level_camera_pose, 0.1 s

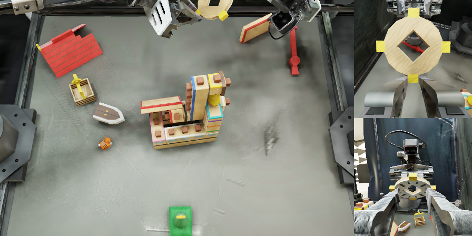R 173 544 520, -92 -31 -23, -27 9 96, 36. L 37 580 478, 82 55 19, 28 -10 -95, 15. Camera 839, 0 92 38, 100 0 0
R543636380408469477473509596036 L509645369582555519528490405015

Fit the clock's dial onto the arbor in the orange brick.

R541635380408469477473508596035 L509645369582555519528490405000
